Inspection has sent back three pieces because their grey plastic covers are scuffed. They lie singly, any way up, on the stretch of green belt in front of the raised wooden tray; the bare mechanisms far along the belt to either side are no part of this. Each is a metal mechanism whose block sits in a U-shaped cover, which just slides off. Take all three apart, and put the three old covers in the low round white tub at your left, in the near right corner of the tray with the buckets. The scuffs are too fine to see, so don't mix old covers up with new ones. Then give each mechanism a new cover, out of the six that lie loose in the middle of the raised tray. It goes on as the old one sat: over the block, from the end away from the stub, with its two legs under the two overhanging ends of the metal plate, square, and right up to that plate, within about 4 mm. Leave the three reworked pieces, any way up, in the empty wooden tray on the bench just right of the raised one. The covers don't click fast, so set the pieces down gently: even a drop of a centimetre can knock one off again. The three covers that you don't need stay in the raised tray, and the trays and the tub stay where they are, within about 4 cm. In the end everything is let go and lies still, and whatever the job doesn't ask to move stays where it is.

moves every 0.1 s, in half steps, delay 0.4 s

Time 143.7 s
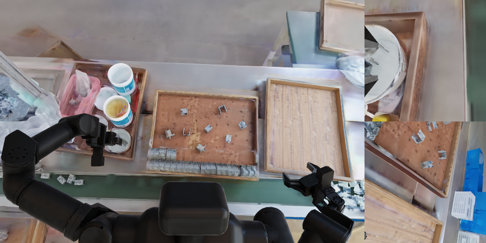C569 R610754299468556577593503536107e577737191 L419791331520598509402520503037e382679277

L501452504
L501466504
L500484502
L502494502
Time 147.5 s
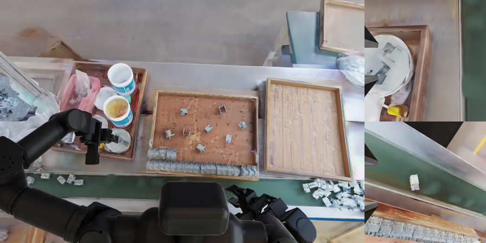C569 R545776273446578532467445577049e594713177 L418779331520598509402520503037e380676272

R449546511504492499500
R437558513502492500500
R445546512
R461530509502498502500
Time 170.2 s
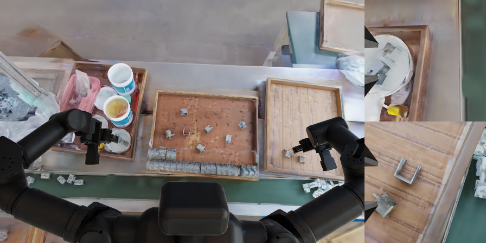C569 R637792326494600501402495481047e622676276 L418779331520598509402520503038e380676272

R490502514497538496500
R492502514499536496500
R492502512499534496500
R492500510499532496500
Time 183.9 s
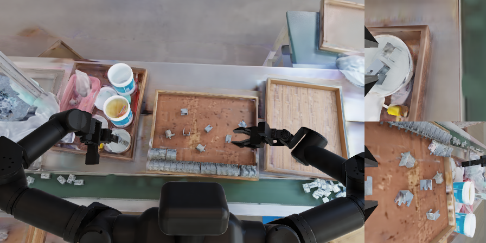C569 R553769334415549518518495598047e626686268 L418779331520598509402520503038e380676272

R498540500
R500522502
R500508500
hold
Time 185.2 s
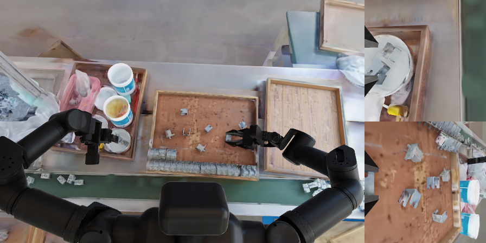C569 R549778335414548518518495598031e621692274 L418779331520598509402520503038e380676272

R502452500
R523438506500500500490
R548440508500500498490
R567458512499504494490
R569470512497504494490
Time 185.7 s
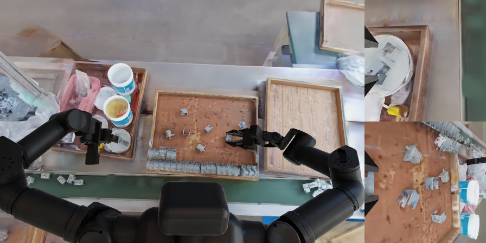C569 R551773334414549517517495598031e624689271 L418779331520598509402520503038e380676272

R559480510495502495490
R546486510497502494490
R554484509494504489490
R573482509489506486490
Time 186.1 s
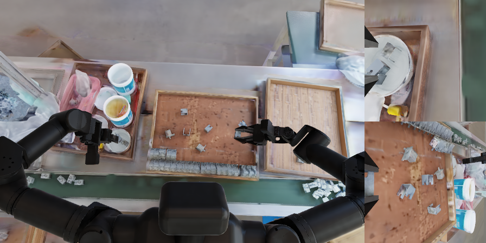C569 R562766336416551517518497598031e627684265 L418779331520598509402520503038e380676272

R561478512492504489490
R546484510494504491490
R550490509494506487490
R563494509491506481490
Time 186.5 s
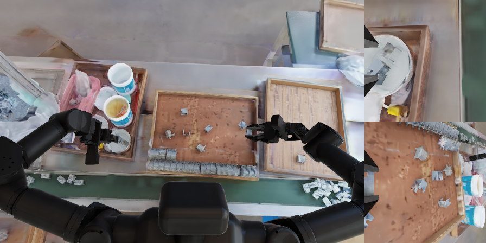C569 R574763337421559516520501598031e629681262 L418779331520598509402520503038e380676272

R550504507491506483490
R534514508492506487490
R533528502489506486490
R535532504489506482490
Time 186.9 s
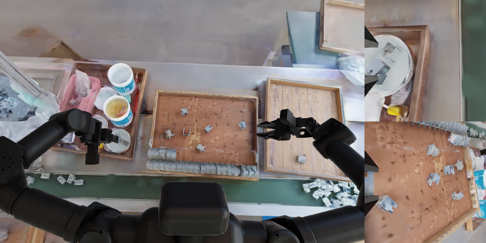C569 R586762339429569514525506597031e630679259 L418779331520598509402520503038e380676272

R540536505488508478490
R540536507488508476490
R538534506488508478490
R536530506490510479490
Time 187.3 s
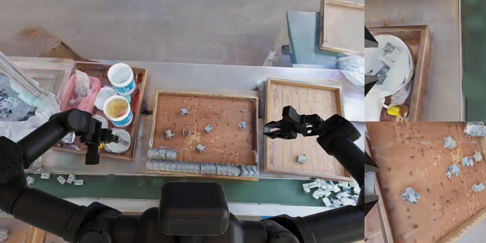C569 R593767339436576512529510595031e630677261 L418779331520598509402520503038e380676272

R540534505487512474490
R541536505487512470490
R536532506489510473490
R533530504490510475490
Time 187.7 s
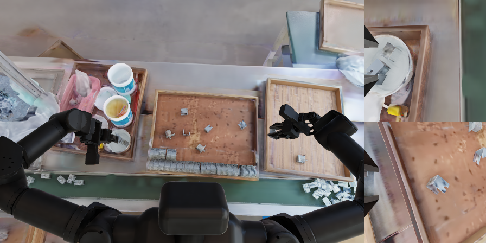C569 R601774340451587509538512592031e628676265 L418779331520598509402520503038e380676272

R537536504487514470490
R539538503486516466490
R549550503486520458490e461518556
R560560504485524448490e445534569
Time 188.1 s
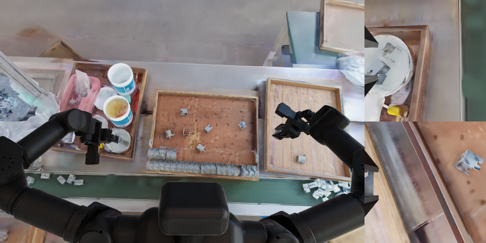C569 R610781341470595504549511587031e624675272 L418779331520598509402520503038e380676272

R533564500490516465490
R508566501495506485490
R507556495497504494490
R499544496
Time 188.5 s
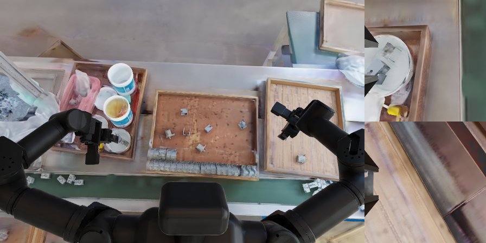C569 R622792342504600496565500576031e616679282 L418779331520598509402520503038e380676272

R498522498
R498508498
R498500502
R496502503
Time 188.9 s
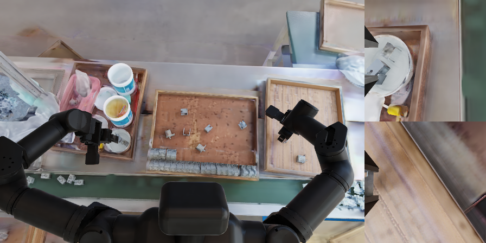C569 R623802342509599494566498575031e611685288 L418779331520598509402520503038e380676272

R496502503
hold
hold
hold
R500500500500500500517
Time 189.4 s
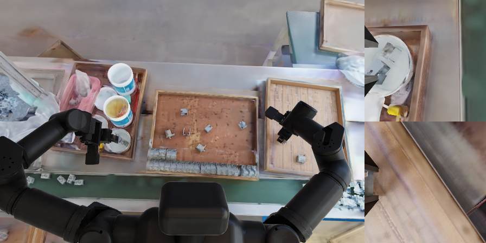C569 R623803342509599494566498575031e611687288 L418779331520598509402520503038e380676272

R500500500500500500517
R500500500500500500515
hold
hold
hold
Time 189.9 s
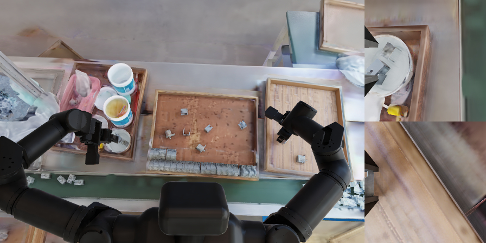C569 R623803342509599494566498575043e610687288 L418779331520598509402520503038e380676272

hold
R500476500
R500454500
R483422497
R464406490500498502500
R446404491503496504500
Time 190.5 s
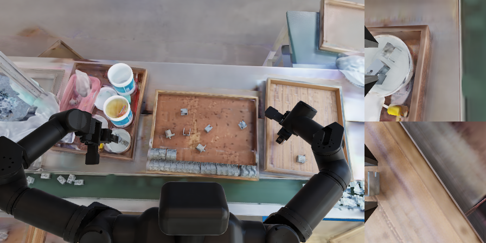C569 R623800342509599494566499575047e612683287 L418779331520598509402520503038e380676272

R439410488505496503500
R448432491
R462448494
R464454492502498502500
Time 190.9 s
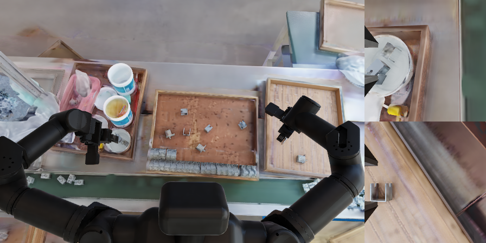C569 R616785340508599494566499575047e615675284 L418779331520598509402520503038e380676272

R460450491
R456458492502496502500
R456468492
R456482490
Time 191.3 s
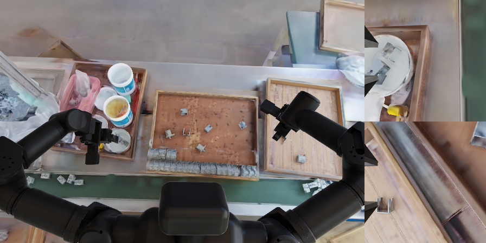C569 R606772337507600496565499576047e618667280 L418779331520598509402520503038e380676272

R456492490
R451500486502498502500e497510507
R448502483e497510507
R446500483500496502500
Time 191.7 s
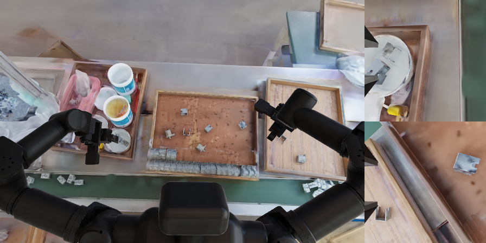C569 R598767335506600497564499577047e618665279 L418779331520598509402520503038e380676272

R447500485
R440500482
R436500481500498502500
R447500485
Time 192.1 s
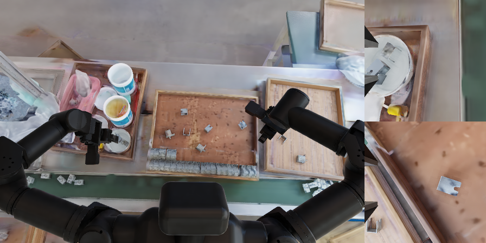C569 R586767332505600498563498578047e616666282 L418779331520598509402520503038e380676272

R459500487
R442500484500496500500
R423500477502494502500
R431502480
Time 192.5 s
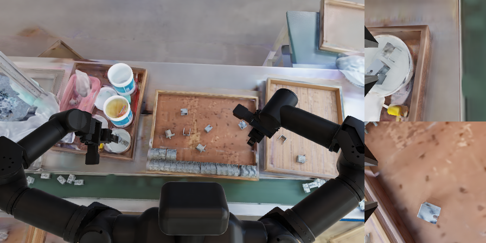C569 R575766329504600499562499578047e613666285 L418779331520598509402520503038e380676272

R451502484e473488521
R447502485e470486524
R442500484502496500500
R444504483
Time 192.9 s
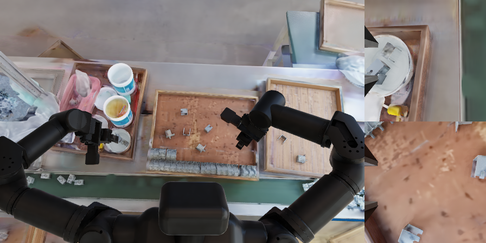C569 R561767325503600499561499579047e608666290 L418779331520598509402520503038e380676272

R448508483
R452510484
R455512486500498500500
R442518482502496502500
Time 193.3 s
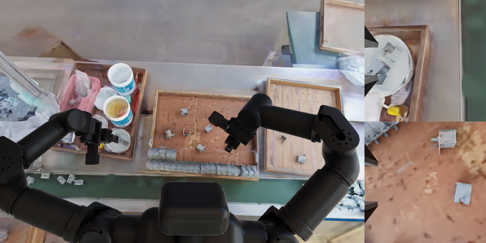C569 R549767322503600500560498580047e602665295 L418779331520598509402520503038e380676272

R425524477
R437520477
R459514485
R481506495
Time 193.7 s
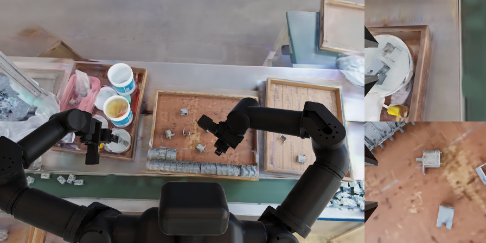C569 R537770319502600502559497581047e595666299 L418779331520598509402520503038e380676272

R493502497
hold
hold
hold
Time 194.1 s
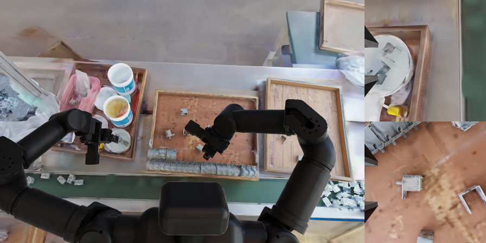C569 R529772316502600501558498581047e590668302 L418779331520598509402520503038e380676272

R493512507502500500478
R486526515502502500478
R486538513500502500486
R490542510
R495538505
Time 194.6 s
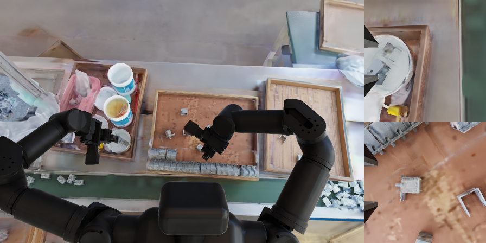C569 R529773316502600502558497581040e588669303 L418779331520598509402520503038e380676272

R498530502
R502516500
R502506498
hold
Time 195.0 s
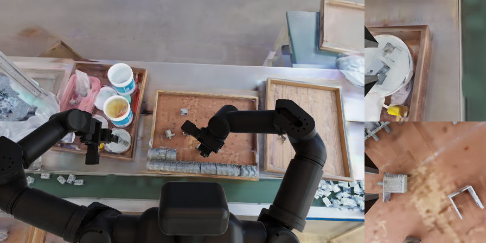C569 R526780319502600502559497581027e585673304 L418779331520598509402520503038e380676272

hold
R502502500500502498474
R502502500500502498474
R500500500500500500486
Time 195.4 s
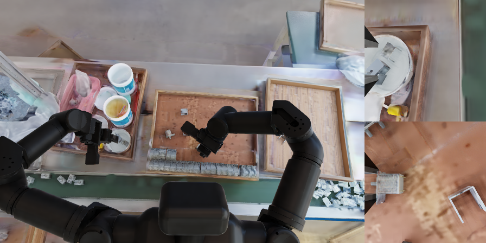C569 R526782319502600502559497580027e584675305 L418779331520598509402520503038e380676272

R500500500500500500495
R502500500500500500495
R502500500500500500495
R500476500
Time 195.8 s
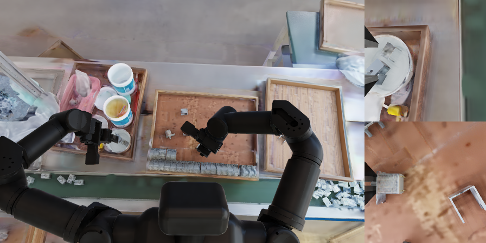C569 R526782319502600502560497580006e584674305 L418779331520598509402520503038e380676272

R500452500
R520438509502510500495
R542440509502518500495
R565454511502526502495
R575466509502530502495
R560480506500524500495
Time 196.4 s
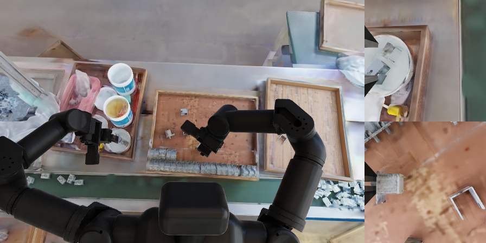C569 R529773319502600501564498577006e589670302 L418779331520598509402520503038e380676272

R537486504500516500495
R548488506500522500495
R568490508500528502495
R562494507502526502495
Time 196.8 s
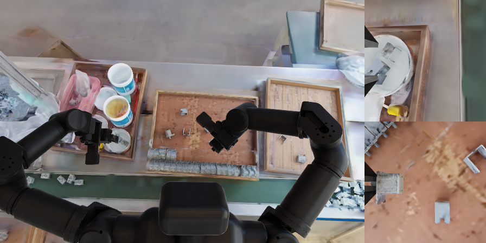C569 R541768320502600501575498566006e599666296 L418779331520598509402520503038e380676272

R547496504502520500495
R556498504500522500495
R572498507500530500495
R570498508500530500495
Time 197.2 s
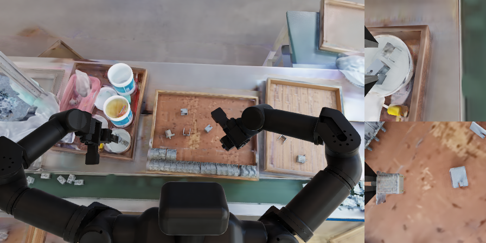C569 R553766321502600502586498550006e609665289 L418779331520598509402520503038e380676272

R560498508500524502495
R554498507500522502495
R552498505500522500495
R564498507500526500495
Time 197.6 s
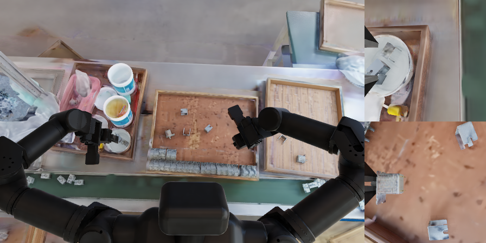C569 R566766322502600501594498534006e617666281 L418779331520598509402520503038e380676272

R577498509500530500495
R566498507500526500495
R546498506500520500495
R552504505500524500495
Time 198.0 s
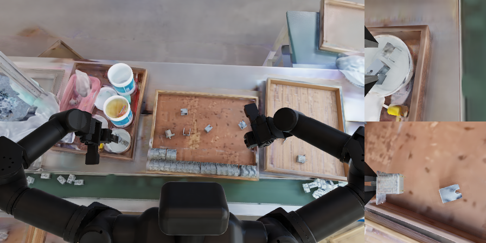C569 R578766323501600500599499516006e622668274 L418779331520598509402520503038e380676272

R566510507500530500495
R554516505500524500495
R533520504500518500495
R529536503500520502495
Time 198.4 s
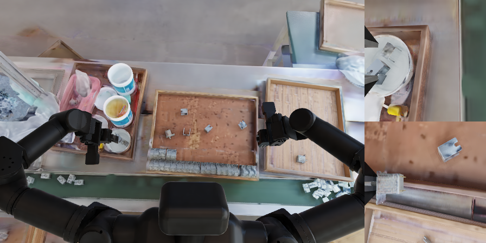C569 R590767324501600500600499499006e626669268 L418779331520598509402520503038e380676272

R537548502500524502495
R534546498498522500495
R526536497498518500495
R537554502498526500495
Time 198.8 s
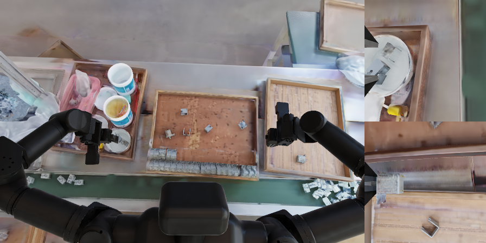C569 R597771326500600501599500485006e627671266 L418779331520598509402520503038e380676272

R553574503498536500495
R552586497498534498495
R540586497498526498495
R517566495498512500495
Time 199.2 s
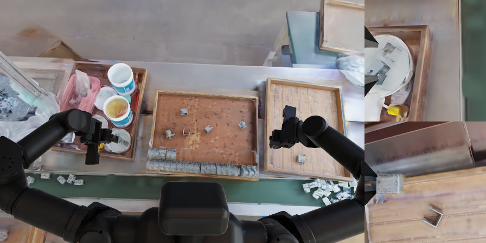C569 R604781327500600501595501468006e627675267 L418779331520598509402520503038e380676272

R507548495
R502524498
R500508498
R500500502
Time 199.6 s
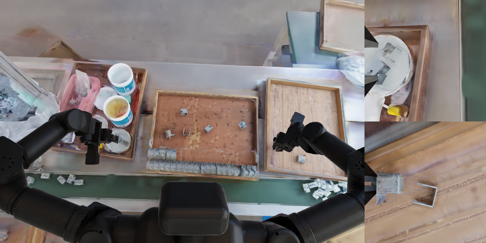C569 R612798326500600500587500451006e625680271 L418779331520598509402520503038e380676272

hold
hold
hold
hold
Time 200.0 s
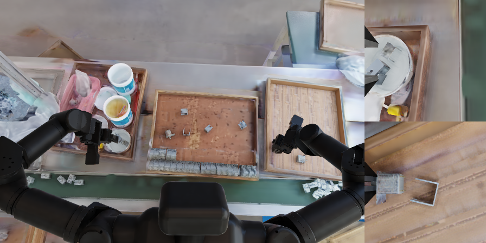C569 R613800326500600500587500451006e624683273 L418779331520598509402520503038e380676272

R507510503
R516520507
R518516509
R516508509500502498495
R510502508500508500495
R505500505500512500495
R503500508500514498495
R500500510500516500495
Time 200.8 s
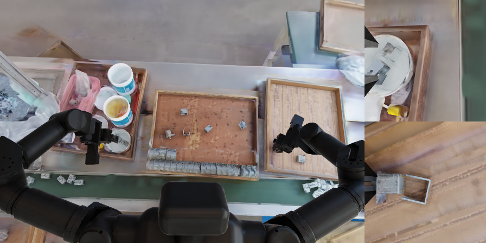C569 R616803328500600500587500450006e622684275 L418779331520598509402520503038e380676272

R500500512500516500495
R502500514500516500495
R507500517500514500495
R514500520500510500495
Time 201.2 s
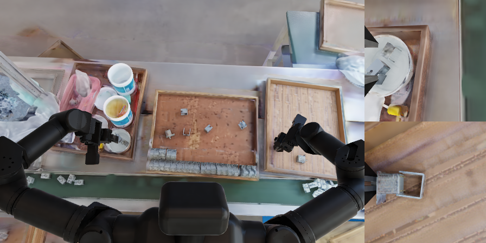C569 R616803330500600500582500442006e622684275 L418779331520598509402520503038e380676272

R516498522
R516498522
R510500512
R503500504e503510495
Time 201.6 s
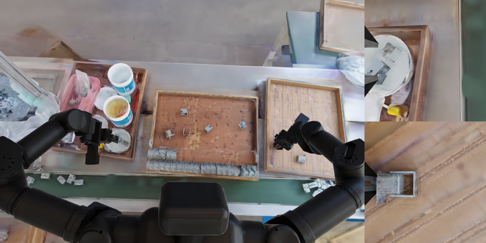C569 R617803333499600499576500435006e621685277 L418779331520598509402520503038e380676272

Re505508493
hold
hold
hold
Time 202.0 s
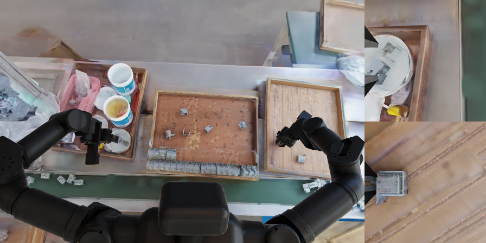C569 R619802335500600500575500434006e619687278 L418779331520598509402520503038e380676272

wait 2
R500500500500500500540
R500500500500500500540
R500500500500500500531
R502500500500500500511
hold
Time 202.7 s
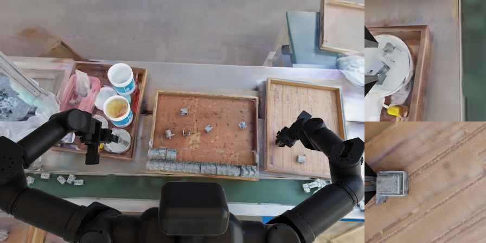C569 R619802335499600500575500434014e620687278 L418779331520598509402520503038e380676272

hold
hold
hold
R498476498
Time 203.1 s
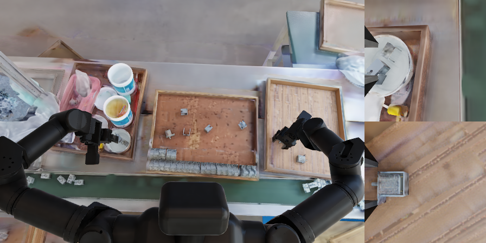C569 R619802335499600499575500434045e620686277 L418779331520598509402520503038e380676272

R495452495
R484438503504502497500
R475434507505504495500
R463446511507504495500
R464458513507504495500
R461464509507504495500
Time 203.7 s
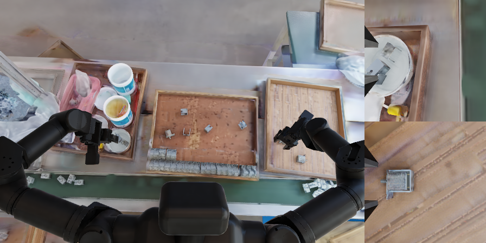C569 R619795334501600499575498434045e623684274 L418779331520598509402520503038e380676272

R463462511507506495500e510498478
R459460511507506493500e509500482
R455458512509506492500
R459464507507504495500
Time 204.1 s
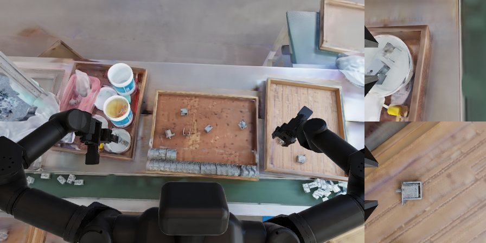C569 R612785336507600504572498430045e626680268 L418779331520598509402520503038e380676272

R467468508507504495500
R465464508509506492500
R457456510508506490500
R457458510509504492500
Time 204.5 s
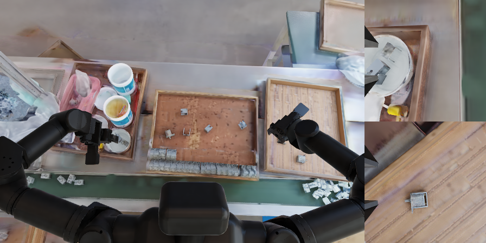C569 R604778338513599508568497427045e628679266 L418779331520598509402520503038e380676272

R459462511509504494500
R463464509507506493500
R461460511507504493500
R455464512509504492500
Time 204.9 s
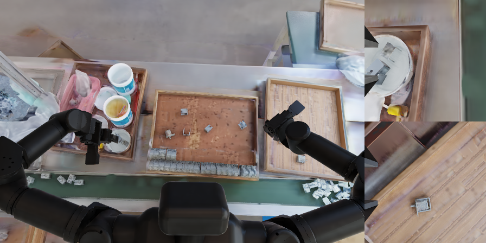C569 R597770339520597513564497423045e627677267 L418779331520598509402520503038e380676272

R451470513511506492500
R451488511509504492500
R457504508505502493500
R455514508505504493500
